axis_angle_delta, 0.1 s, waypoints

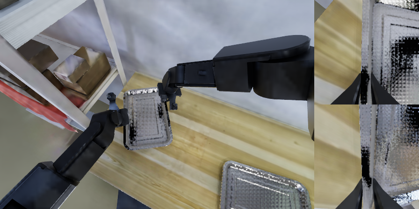R 580 -8 62, -4 24 -97, -11 96 24, 16. L 485 174 64, 44 -17 -88, 12 -96 25, 16. Base. Camera 221 24 647, 50 1 -87, -1 -100 -1

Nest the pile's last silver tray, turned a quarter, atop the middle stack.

right position: 0.2 0.0 0.4; rotation: 0.68 0.07 -0.73 1.3; gripper: 0.0
left position: 0.4 -0.1 0.5; rotation: -0.05 -0.81 -0.58 1.4; gripper: 0.0
base: 0.0 0.0 0.0
